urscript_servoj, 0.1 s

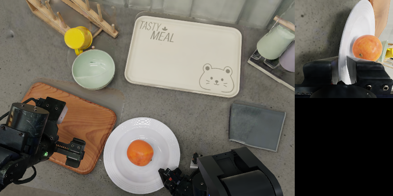R joints 19 140 22 75 -27 66, 276 -71 33, 46 64 -61, 35 51 79, 8. L joints -14 81 48 -33 -2 -2, 305 184 214, 38 -8 -92, 21 98 0, 86. Camera 182 -38 862, 36 4 -93, 11 -99 0
servoj([0.3396, 2.4475, 0.3877, 1.3160, -0.4651, 1.1576]) # right
rq_move(230) # right
servoj([-0.2517, 1.4215, 0.8344, -0.5689, -0.0278, -0.0380]) # left
rq_move(0) # left

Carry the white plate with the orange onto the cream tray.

servoj([0.3115, 2.4589, 0.3494, 1.4015, -0.4959, 1.1642]) # right
rq_move(255) # right
